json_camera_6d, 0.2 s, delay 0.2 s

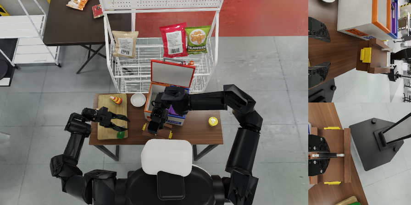R 19 138 1190, -5 55 83, -95 -28 13, 13. L -158 137 1297, 86 31 41, -15 92 -37, 47. Camera 1347, -1 -38 -93
{"right": {"position": [0.019, 0.138, 1.190], "rotation": [-0.306, 0.785, -0.539, -0.951, -0.282, 0.129], "gripper": 0.013}, "left": {"position": [-0.158, 0.137, 1.297], "rotation": [0.487, -0.260, -0.834, -0.149, 0.916, -0.372], "gripper": 0.047}}

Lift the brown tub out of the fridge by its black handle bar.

{"right": {"position": [0.019, 0.145, 1.232], "rotation": [-0.170, 0.816, -0.553, -0.985, -0.156, 0.073], "gripper": 0.000}, "left": {"position": [-0.158, 0.137, 1.297], "rotation": [0.488, -0.260, -0.833, -0.148, 0.916, -0.373], "gripper": 0.046}}
